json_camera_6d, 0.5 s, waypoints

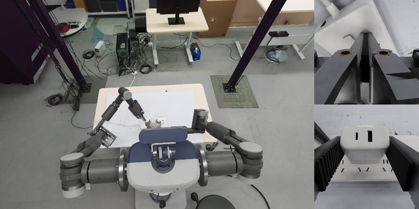R -30 128 1276, -2 -21 98, 100 -5 1, 48. L -106 123 1338, 39 65 66, 43 -76 49, 0. Camera 1236, -1 -54 -84
{"right": {"position": [-0.030, 0.128, 1.276], "rotation": [-0.045, -0.976, -0.214, 0.999, -0.048, 0.010], "gripper": 0.048}, "left": {"position": [-0.106, 0.123, 1.338], "rotation": [-0.812, -0.094, 0.575, 0.434, -0.758, 0.488], "gripper": 0.000}}

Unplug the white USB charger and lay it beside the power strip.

{"right": {"position": [0.019, 0.108, 1.285], "rotation": [-0.814, -0.568, -0.125, 0.581, -0.794, -0.177], "gripper": 0.004}, "left": {"position": [-0.107, 0.126, 1.339], "rotation": [-0.813, -0.095, 0.575, 0.434, -0.757, 0.489], "gripper": 0.000}}
